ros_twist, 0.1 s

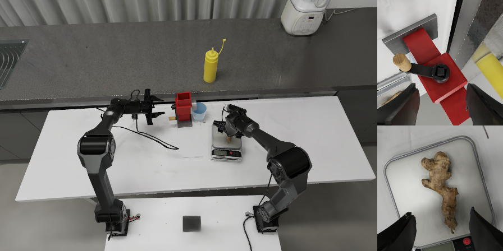R 342 -181 98, 28 -5 -96, -36 -93 -5, 55. L 465 127 145, 39 -73 -55, 84 5 54, 47. Camera -162 13 983, 53 -1 -85, -3 -100 -1

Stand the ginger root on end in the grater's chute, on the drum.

right_twist: {linear: {x: -0.008, y: -0.006, z: -0.003}, angular: {x: -0.02, y: 0.00, z: -0.02}}
right_gripper: {position: 0.054}
left_twist: {linear: {x: 0.000, y: 0.000, z: 0.000}, angular: {x: 0.00, y: 0.00, z: 0.00}}
left_gripper: {position: 0.048}
